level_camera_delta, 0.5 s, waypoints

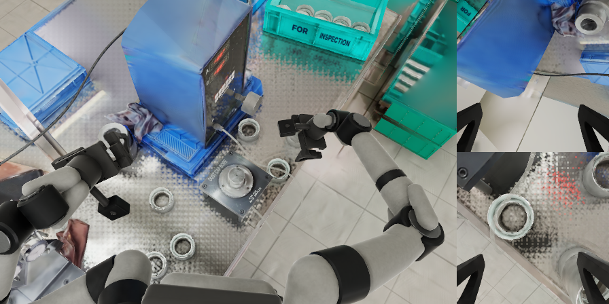R 203 1000 512, -40 91 -5, -14 0 99, 88. L -235 669 336, 10 62 78, -88 42 -22, 89. Camera 1115, 1 90 44, 100 -1 0

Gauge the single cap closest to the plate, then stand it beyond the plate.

R496555486512449466502
